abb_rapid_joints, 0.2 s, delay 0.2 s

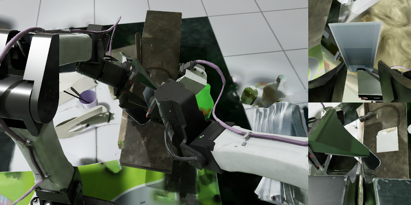R joints 57 84 39 20 29 47, 274 84 139, 84 41 -37, 17 -83 -53, 3. L joints 4 99 59 -43 58 -35, 287 94 128, 13 -85 -52, 50 -40 77, 52. Camera -120 0 701, 56 12 -82, 21 -98 0
T_ROB_R: MoveAbsJ [57.3,84.1,39.1,20.4,28.8,46.9], vmax, fine, tool0;
T_ROB_R: g_MoveTo 2.8;
T_ROB_L: MoveAbsJ [4.1,99.0,58.9,-42.5,58.3,-34.6], vmax, fine, tool0;
T_ROB_L: g_MoveTo 52.1;

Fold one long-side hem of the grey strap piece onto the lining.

T_ROB_R: MoveAbsJ [57.2,84.0,39.4,18.7,30.6,46.5], vmax, fine, tool0;
T_ROB_R: g_MoveTo 0.0;
T_ROB_L: MoveAbsJ [2.3,101.8,58.4,-34.6,58.4,-39.5], vmax, fine, tool0;
T_ROB_L: g_MoveTo 58.2;
